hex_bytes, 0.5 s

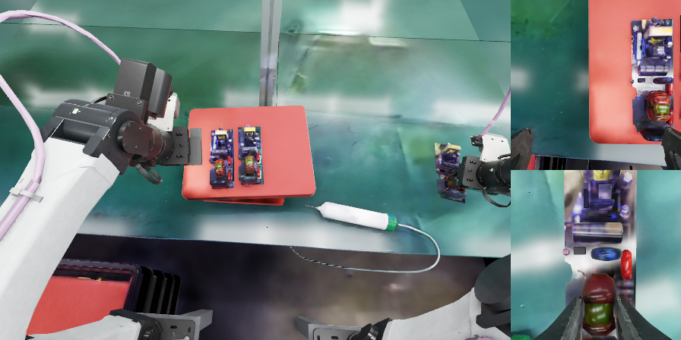R 493 566 253, 9 94 34, 97 0 -26, 21. L -169 459 269, -2 90 43, 100 0 3, 89. Camera 696, 0 90 44, 100 0 0

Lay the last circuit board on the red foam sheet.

7F04AF6D884180C766E957304BD8587EC80E83A000
